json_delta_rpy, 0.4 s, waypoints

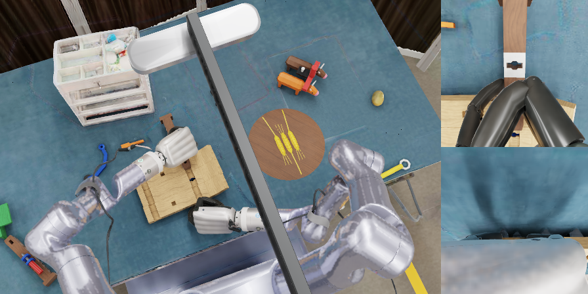R 277 0 22, 59 3 -81, -5 100 0, 35, tips -14 95 116, -32 120 142, -31 74 86, -43 74 67, -58 71 57. L 446 8 46, 18 -1 -98, 7 -100 2, 23, tips 19 96 115, 44 113 140, 34 77 77, 47 83 63, 62 81 51. Camera -24 59 1262, 33 -12 -94, -35 -94 0

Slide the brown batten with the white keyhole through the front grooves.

{"right": {"position": {"x": 0.1, "y": -0.5, "z": -0.1}, "rotation": {"roll": 0.7, "pitch": 0.1, "yaw": -0.2}, "grip": 0.33, "index": {"index_x": 0.0, "index_y": 0.3, "index_z": 0.1}, "middle": {"middle_x": 0.1, "middle_y": 0.0, "middle_z": -0.2}}, "left": {"position": {"x": -11.8, "y": -0.2, "z": 0.8}, "rotation": {"roll": -0.2, "pitch": 0.0, "yaw": -0.5}, "grip": 0.00, "thumb": {"thumb_x": 0.4, "thumb_y": -0.4, "thumb_z": 0.9}, "index": {"index_x": 0.1, "index_y": 0.6, "index_z": 0.2}}}
